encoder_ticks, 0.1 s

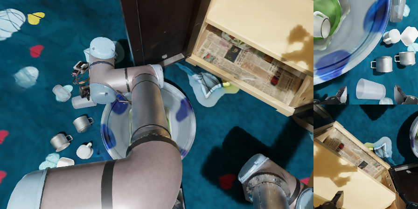R joints 45 -126 110 -93 -70 -42, 376 -274 622, 47 3 -88, -2 100 3, 87. L joints 89 -68 111 -123 -71 -24, 508 433 237, -14 32 -94, -36 87 35, 82. Camera 209 219 1101, 24 -4 -97, -14 -99 0
2560,618,3302,986,1257,1575,87,3060,1272,3308,647,1239,1774,82

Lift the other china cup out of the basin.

2560,618,3302,986,1257,1575,88,2930,1215,3421,639,1194,1730,82
